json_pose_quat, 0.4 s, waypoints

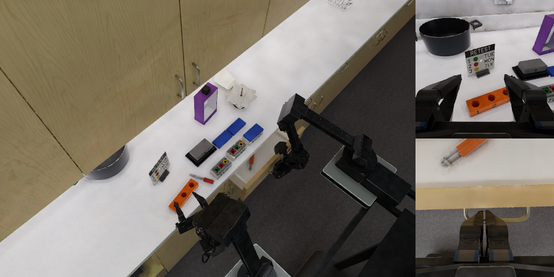R 245 -221 -106, 45 1 -89, 0 -100 0, 0. L 347 258 199, 95 -24 -21, -25 -97 1, 65. Camera 29 487 1264, 35 -37 -86, -71 -70 1
{"right": {"position": [0.245, -0.221, -0.106], "rotation": [0.003, -0.973, -0.002, -0.230], "gripper": 0.000}, "left": {"position": [0.347, 0.258, 0.199], "rotation": [0.082, 0.772, -0.093, 0.623], "gripper": 0.065}}

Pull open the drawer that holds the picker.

{"right": {"position": [0.216, -0.223, -0.099], "rotation": [-0.001, -0.981, -0.009, -0.193]}, "left": {"position": [0.347, 0.258, 0.200], "rotation": [0.081, 0.773, -0.093, 0.623]}}
